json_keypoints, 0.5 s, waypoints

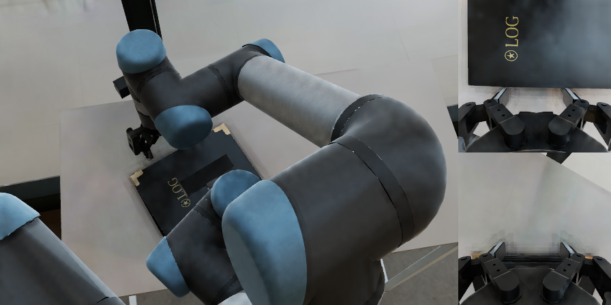R 564 101 17, -11 -4 -99, 38 -93 0, 85. L 390 33 20, 19 8 -98, 38 -93 0, 85. Camera 100 70 1029, 38 -8 -92, -19 -98 0
{"right": {"points": [577.7, 105.8, 136.3, 544.5, 149.2, 17.3, 584.3, 52.2, 17.0]}, "left": {"points": [367.3, 22.7, 136.9, 410.0, -15.9, 19.3, 370.2, 81.2, 19.8]}}

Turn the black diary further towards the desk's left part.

{"right": {"points": [584.2, 37.0, 155.2, 578.2, 91.5, 36.2, 561.5, -12.1, 35.9]}, "left": {"points": [362.6, 96.3, 153.5, 376.4, 41.2, 35.5, 392.5, 144.9, 35.7]}}
